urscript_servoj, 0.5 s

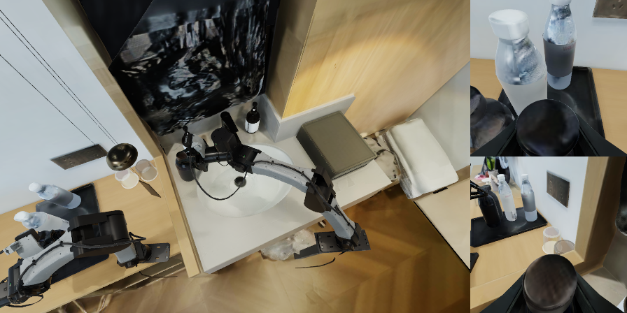R joints 58 134 123 -5 -27 -6, 287 211 157, 7 97 -24, 100 -7 -2, 34. L joints 112 75 51 -53 64 76, 53 671 82, 80 43 -43, 47 -88 0, 38. Camera -102 46 889, 46 -3 -89, -6 -100 0
servoj([1.0195, 2.3410, 2.1477, -0.0811, -0.4676, -0.1107]) # right
rq_move(166) # right
servoj([1.9593, 1.3048, 0.8876, -0.9318, 1.1195, 1.3256]) # left
rq_move(156) # left

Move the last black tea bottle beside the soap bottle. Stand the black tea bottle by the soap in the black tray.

servoj([1.0148, 2.3599, 2.1631, -0.0673, -0.4803, -0.1161]) # right
rq_move(255) # right
servoj([1.9710, 1.3044, 0.8885, -0.9132, 1.1853, 1.3072]) # left
rq_move(255) # left
